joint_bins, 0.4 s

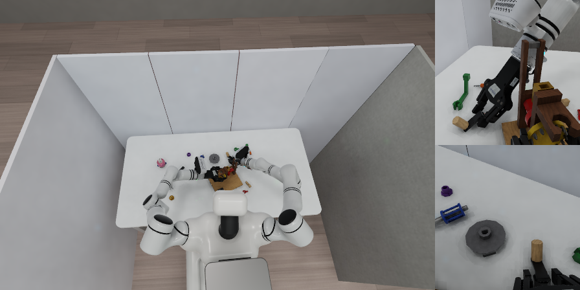R joints 56 100 -167 -40 -23 -8 109, 502 -90 26, 50 43 -75, 64 -77 0, 32. L joints -37 -111 -68 -39 -113 55 285, 377 -18 84, 20 -84 -51, -97 -23 0, 55. Camera -120 43 1356, 48 -3 -88, -4 -100 1

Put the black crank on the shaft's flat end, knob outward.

126 129 130 127 127 130 125 0 128 128 128 128 128 128 128 55
